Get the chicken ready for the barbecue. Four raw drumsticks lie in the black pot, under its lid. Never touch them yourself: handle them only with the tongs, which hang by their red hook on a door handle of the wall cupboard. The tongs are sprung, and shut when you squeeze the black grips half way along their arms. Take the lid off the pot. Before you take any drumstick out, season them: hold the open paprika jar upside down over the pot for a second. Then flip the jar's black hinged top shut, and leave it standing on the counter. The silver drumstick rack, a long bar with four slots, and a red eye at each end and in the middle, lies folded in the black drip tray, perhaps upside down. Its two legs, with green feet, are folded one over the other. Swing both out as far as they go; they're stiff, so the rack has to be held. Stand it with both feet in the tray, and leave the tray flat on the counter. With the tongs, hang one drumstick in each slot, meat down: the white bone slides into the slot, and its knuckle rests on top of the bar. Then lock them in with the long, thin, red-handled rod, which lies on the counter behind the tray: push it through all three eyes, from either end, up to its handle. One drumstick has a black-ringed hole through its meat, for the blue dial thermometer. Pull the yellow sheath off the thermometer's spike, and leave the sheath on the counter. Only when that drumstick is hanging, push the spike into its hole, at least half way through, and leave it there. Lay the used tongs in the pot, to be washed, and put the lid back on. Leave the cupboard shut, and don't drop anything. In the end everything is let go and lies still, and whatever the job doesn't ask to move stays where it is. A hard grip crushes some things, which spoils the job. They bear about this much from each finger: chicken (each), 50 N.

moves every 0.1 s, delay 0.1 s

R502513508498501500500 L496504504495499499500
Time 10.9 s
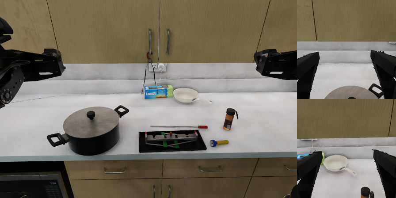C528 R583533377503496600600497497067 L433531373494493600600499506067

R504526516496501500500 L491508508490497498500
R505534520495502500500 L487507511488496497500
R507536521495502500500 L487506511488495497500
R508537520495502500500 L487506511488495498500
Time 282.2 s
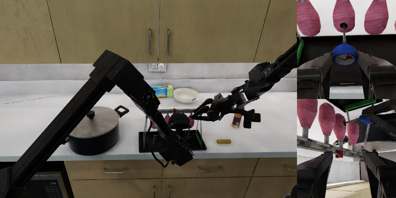C528 R544599403432565534456500410039 L523620404494532594600501506029

L501499505
L501500505
L500500505
L500500503
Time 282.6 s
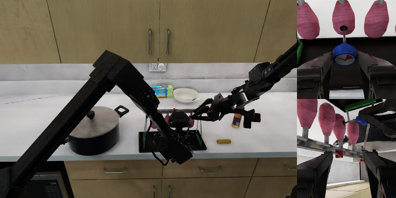C528 R544599403432565534456500410039 L523620405494532594600501506029

L500499502
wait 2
L500501501
L500500502
L499501503
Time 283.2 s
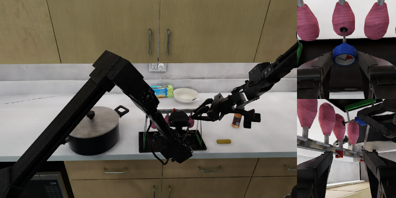C528 R544599403432565534456500410039 L523620406494532594600501506029

L498502503
L499501503
L499501504
L499501505
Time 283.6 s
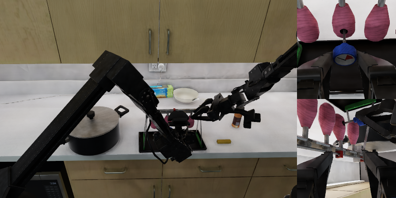C528 R544599403432565534456500410039 L523620407494532595600501506029

L499501505
L499501503
L499502502
L499503501
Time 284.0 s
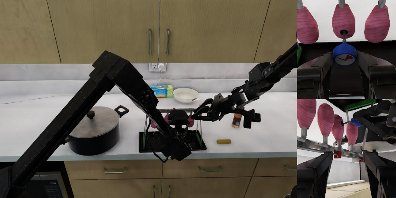C528 R544599403432565534456500410039 L523620408494532595600501506029

L499502501
L498502501
hold
hold
L499502500
L499502500
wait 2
L499501499500499500526
L499501499500499500526
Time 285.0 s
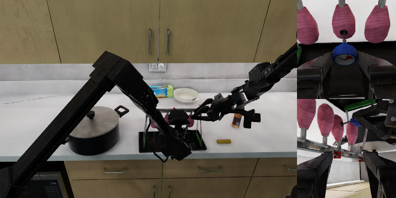C528 R544599403432565534456500410040 L523620409494532595600501506031

L500499500501500500522
L502496499501500499505
L502497499
L503497499
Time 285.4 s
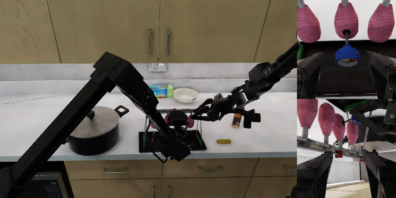C528 R544599403432565534456500410040 L522621409493533594600502507054

L502497499
L502497500
L502498500
L502498500
L501498500
R503497496 L501495486
R505495492 L502491473
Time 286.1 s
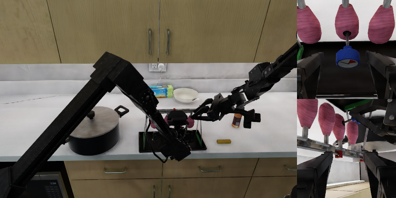C528 R544599403432565534456500410040 L522621409493532594600501507054

R507491490 L500484465500502501500
R509489491 L496479465499503501500
R508490492 L484474474499504500500
R507491492 L475471482498504500500
